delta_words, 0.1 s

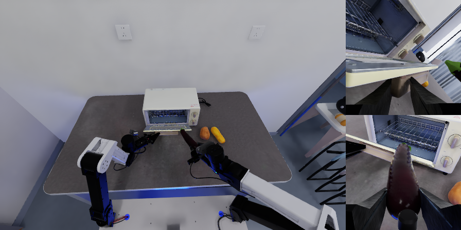R 109 654 359, -44 45 78, 87 0 50, 39. L -95 728 481, 80 5 59, 45 -71 -55, 22. Camera 848, 0 75 66, 100 0 0

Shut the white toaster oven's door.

R right 0 tipaway 0 close 39 L down 25 near 12 tipaway 8 cw 1 tipleft 7 close 6
